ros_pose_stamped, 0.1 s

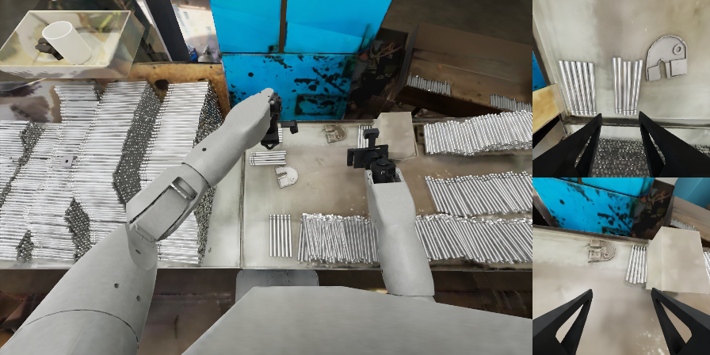R 592 -308 120, 77 -11 -63, 0 -98 17, 89. L 638 51 114, -1 -1 -100, -100 -5 1, 55. Base. Head 0 66. Camera 162 59 840, 40 0 -91, 0 -100 -1
right_pose: {position: {x: 0.5919, y: -0.3079, z: 0.1204}, orientation: {x: 0.902, y: 0.038, z: 0.424, w: 0.079}}
right_gripper: {position: 0.0889}
left_pose: {position: {x: 0.6377, y: 0.0513, z: 0.1139}, orientation: {x: 0.725, y: -0.689, z: 0.002, w: 0.006}}
left_gripper: {position: 0.0546}
base: {forward: 0.0000, left: 0.0000, turn_left: 0.000}
head: {pan: 0.000, tilt: 1.151}

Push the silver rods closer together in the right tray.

finished: true
